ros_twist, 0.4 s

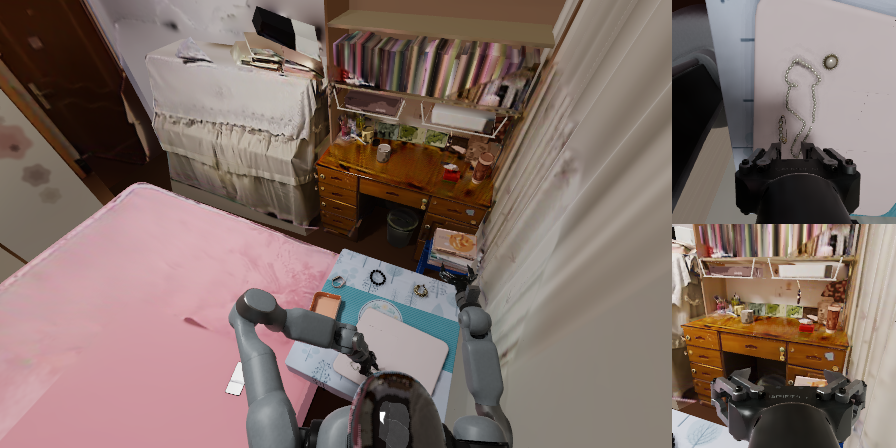R 654 -394 281, 97 -9 -24, -9 -100 0, 102. L 274 -48 50, -14 -40 -91, 94 -34 0, 28. Camera -46 66 1332, 66 4 -75, 2 -100 -3

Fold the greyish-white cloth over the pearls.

right_twist: {linear: {x: 0.000, y: 0.000, z: 0.000}, angular: {x: 0.00, y: 0.00, z: 0.00}}
right_gripper: {position: 0.102}
left_twist: {linear: {x: 0.241, y: -0.112, z: 0.032}, angular: {x: -0.45, y: 0.00, z: -0.17}}
left_gripper: {position: 0.030}
